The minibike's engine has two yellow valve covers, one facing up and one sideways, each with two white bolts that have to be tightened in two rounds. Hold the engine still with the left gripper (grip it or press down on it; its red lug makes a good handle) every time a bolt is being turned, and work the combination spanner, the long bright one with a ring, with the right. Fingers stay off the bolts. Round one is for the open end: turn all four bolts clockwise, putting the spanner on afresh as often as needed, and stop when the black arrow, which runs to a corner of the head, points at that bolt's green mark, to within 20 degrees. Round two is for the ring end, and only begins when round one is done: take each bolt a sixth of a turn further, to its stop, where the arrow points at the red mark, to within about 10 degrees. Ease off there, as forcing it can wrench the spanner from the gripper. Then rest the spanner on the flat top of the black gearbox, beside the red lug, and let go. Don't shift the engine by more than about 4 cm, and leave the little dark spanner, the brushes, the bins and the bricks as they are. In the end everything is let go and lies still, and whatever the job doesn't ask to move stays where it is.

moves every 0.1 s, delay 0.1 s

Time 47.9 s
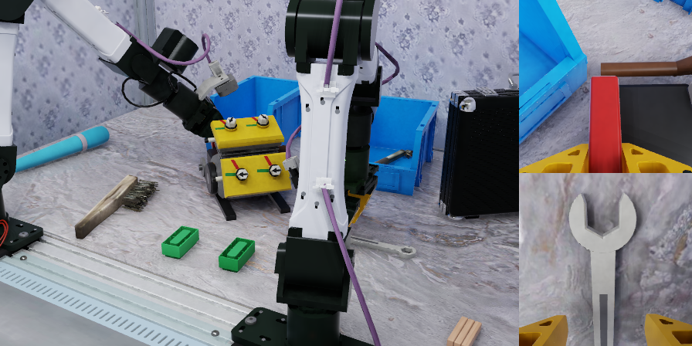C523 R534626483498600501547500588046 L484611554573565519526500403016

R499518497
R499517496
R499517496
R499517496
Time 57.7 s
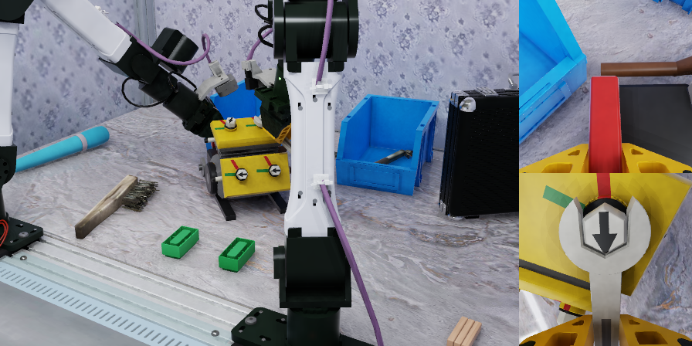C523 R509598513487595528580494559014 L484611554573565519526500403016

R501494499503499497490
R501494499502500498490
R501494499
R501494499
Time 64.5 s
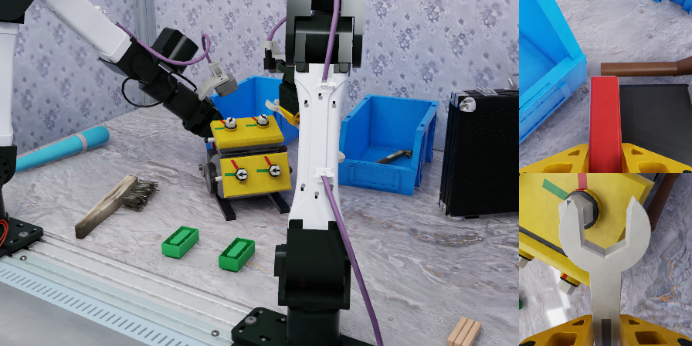C523 R514593515471595507572517567014 L484611554573565519526500403016

R497505496497500502490
R498501497
R499501497
R499501497
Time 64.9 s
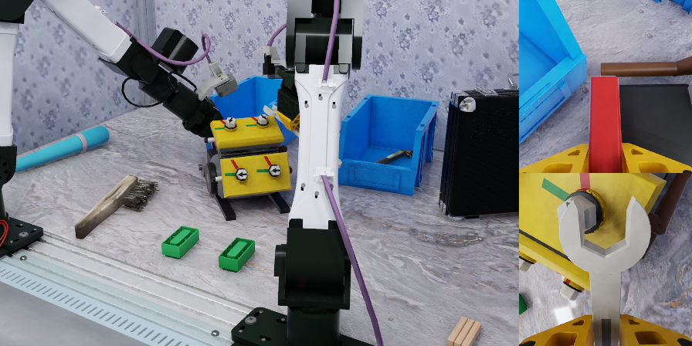C523 R514594515469595506572520567014 L484611554573565519526500403016

R500501498
R500501498
hold
hold
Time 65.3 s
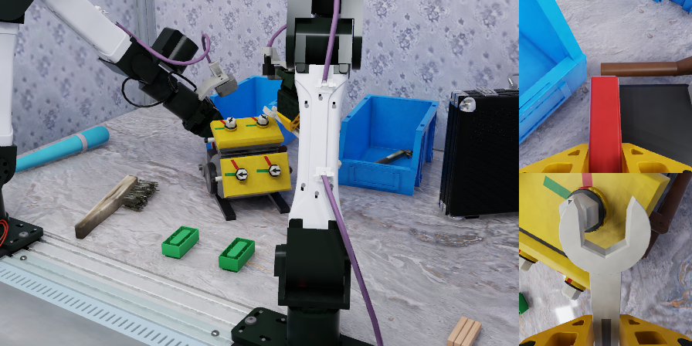C523 R514594514469595505572520567014 L484611554573565519526500403016

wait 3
R497501499499499500490
R493503498498498500490
R491505497498498501490
R491507497497498501490
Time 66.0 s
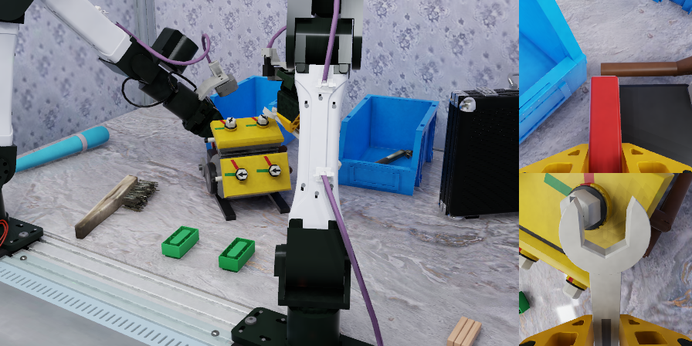C523 R514594514469595504572521567014 L484611554573565519526500403016

R489507496497497501490
R487505497498497500490
R487505496498496500490
R487505495498496500490
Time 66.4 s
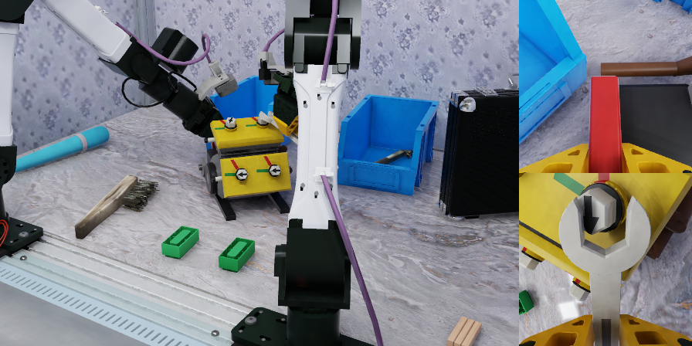C523 R512596512468595501570523567014 L484611554573565519526500403016

R487504495498496500490
R486502494498496500490
R487501495501498498490
R489501496502500496490
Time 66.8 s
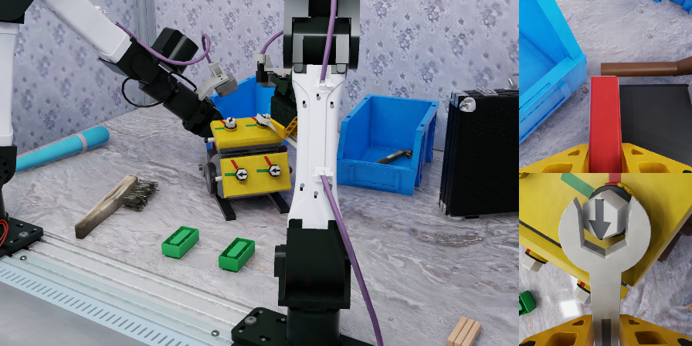C523 R511596512468595501570523567014 L484611554573565519526500403016

R491501497506502493490
R494500499508505489490
R496500500510506486490
R497499501511506484490
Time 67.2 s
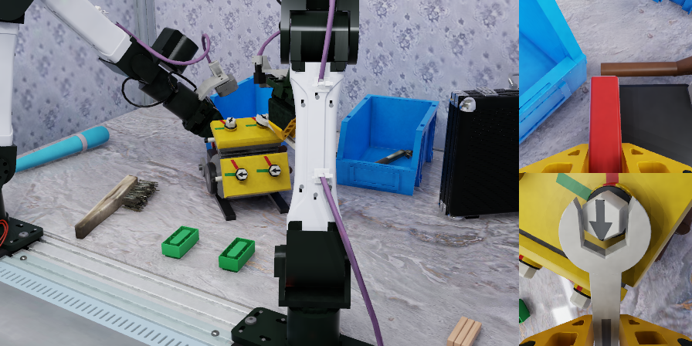C523 R510597512474596508574515565014 L484611554573565519526500403016

R498499502511506483490
R499499503510506483490
R499497504508504486490
R498497504507503489490
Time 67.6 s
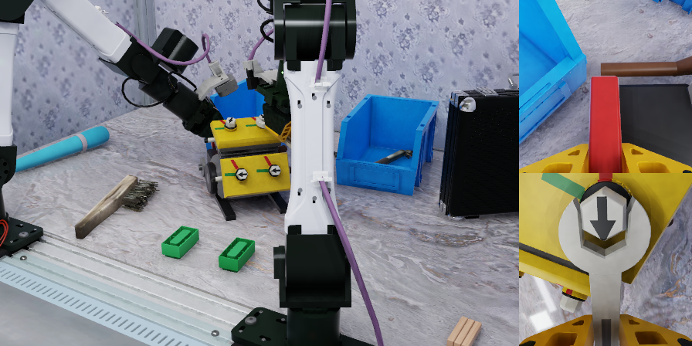C523 R510597511489598518579498561014 L484611554573565519526500403016

R498497505505501493490
R497497506504500495490
R497496506504500497490
R497496506504500497490
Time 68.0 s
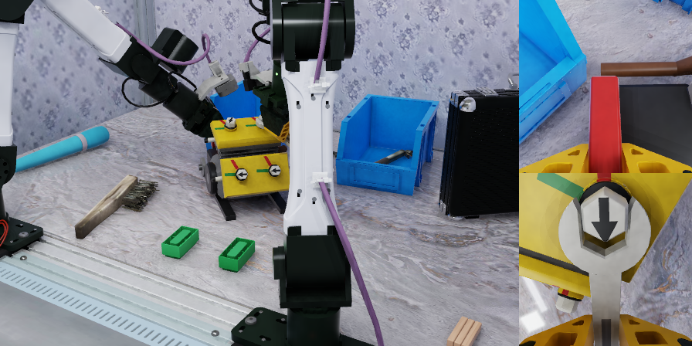C523 R510597511494598520580493559014 L484611554573565519526500403016

R497496506504500497490
R497497506504500497490
R497496506504500497490
R497496506504500497490
R497497505503499498490
R497497504
R497498504
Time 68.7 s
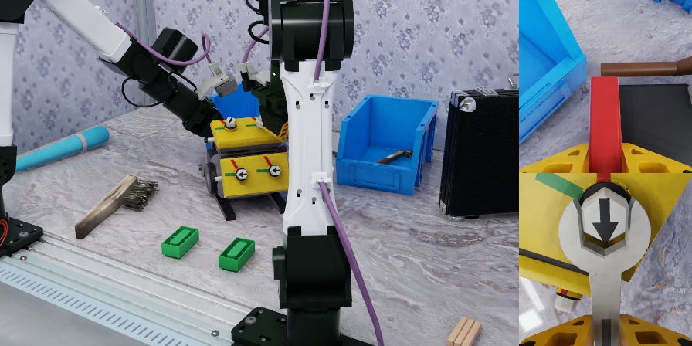C523 R510597511497598520580490559014 L484611554573565519526500403016

R497498504
R497498504
R498498503
R499498501
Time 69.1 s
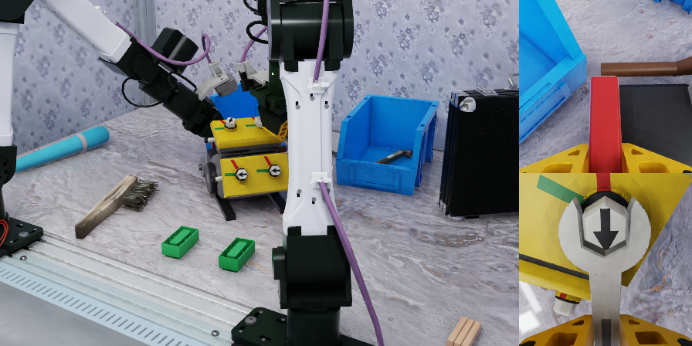C523 R510597512498598522580489559014 L484611554573565519526500403016

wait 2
R497499500500503502490
R495499500500507504490
R490499499499516507490
R486500498498525510490
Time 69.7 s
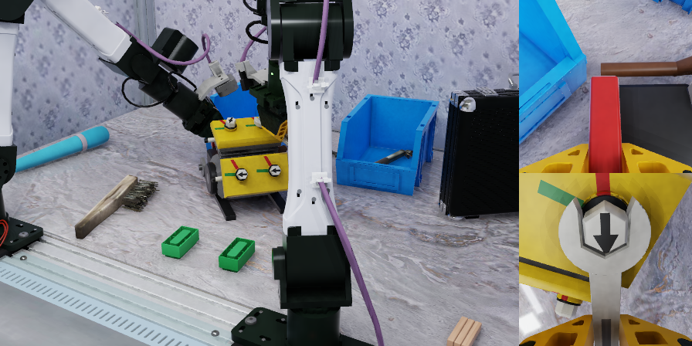C523 R509597512497598522582490557014 L484611554573565519526500403016

R482500496497534512490
R479499496497540515490
R476499497497545517490
R475498499497548518490
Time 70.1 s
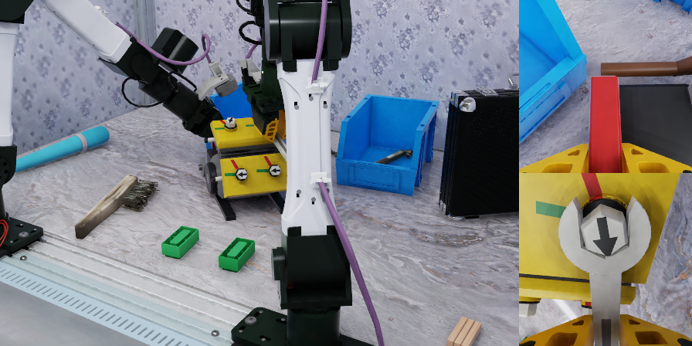C523 R506597511495598520594498533014 L484611554573565519526500403016

R474497502497549519490
R474496504497550519490
R476495507497547518490
R478494508497545517490
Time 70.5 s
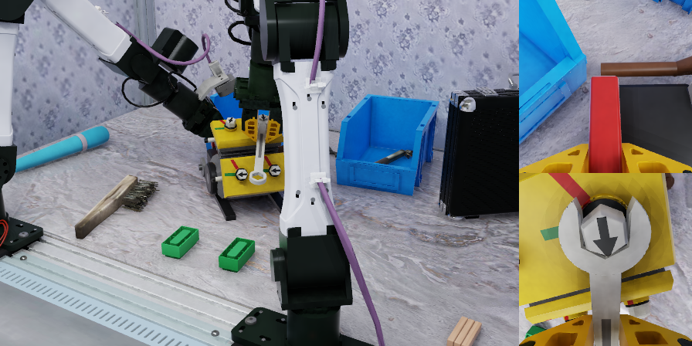C523 R500597510491598520599511491014 L484611554573565519526500403016

R482494508497538515490
R485494508498532513490
R489495507498523510490
R492495506498518508490
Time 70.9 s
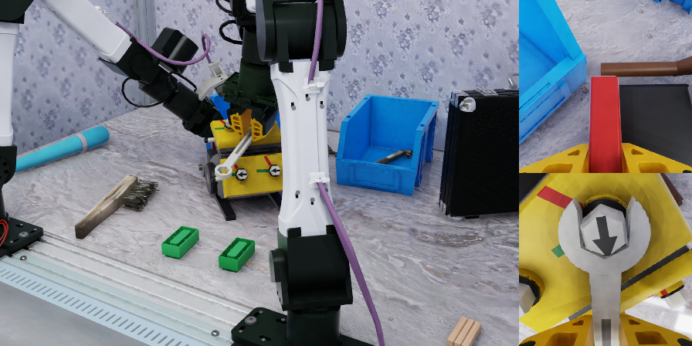C523 R496596511488597522590520462014 L484611554573565519526500403016

R498496504499509505490
R502497503499503502490
R506498501500494499490
R509498499501487497490
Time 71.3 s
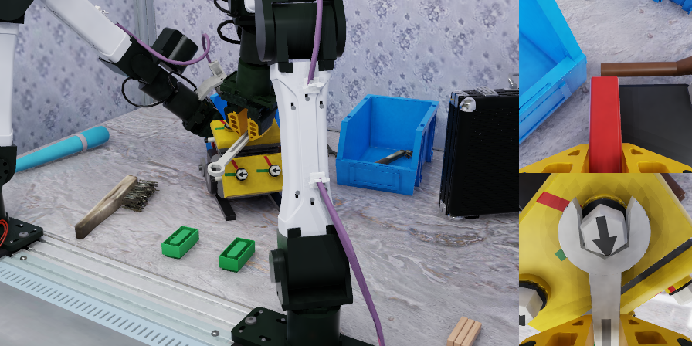C523 R495596511488597523588521457014 L484611554573565519526500403016

R511499499501484496490
R511499499501483495490
R509497499501487497490
R507495499501491498490
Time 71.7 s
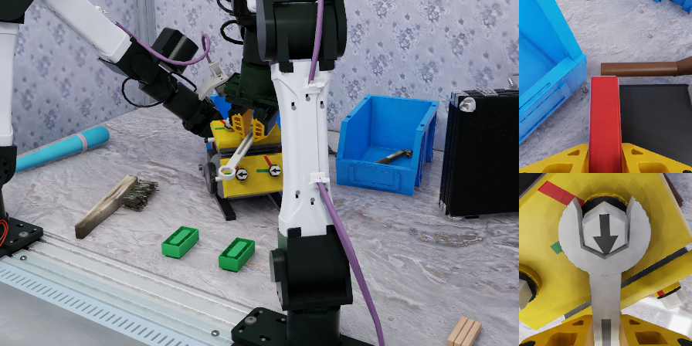C523 R496596510488597521593518469014 L484611554573565519526500403016

R507490499501495499490
R506484497
R506479496
R506474496
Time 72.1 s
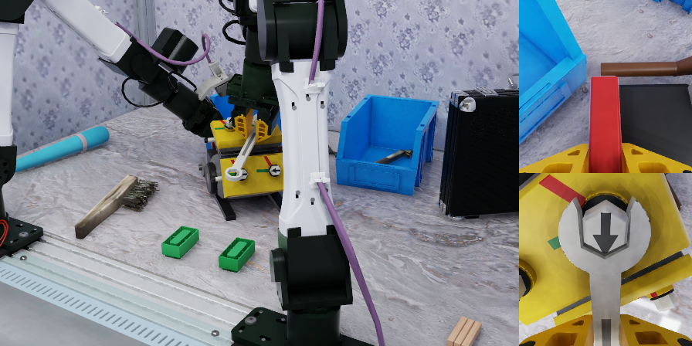C523 R497597510489597520595517474014 L484611554573565519526500403016

R506472497
R506473498503501500490
R507476500504501500490
R507479501504501500490
